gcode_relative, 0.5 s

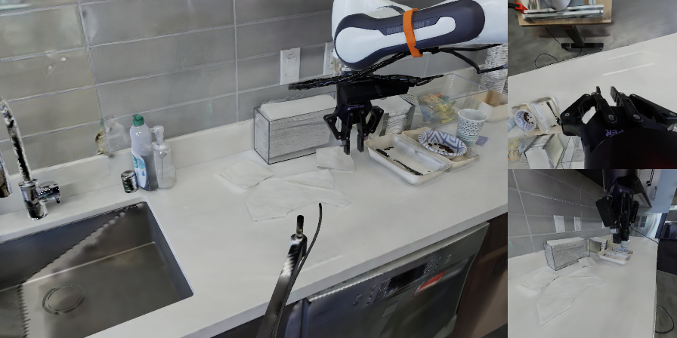R 431 231 241, -13 -7 -99, 0 100 -8, 30. Camera -394 671 777, 81 -20 -55, -24 -97 0

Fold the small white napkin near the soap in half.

G91 G1 X35.9 Y33.5 Z-24.6 A1.5 B-2.9 C4.1 S30.5
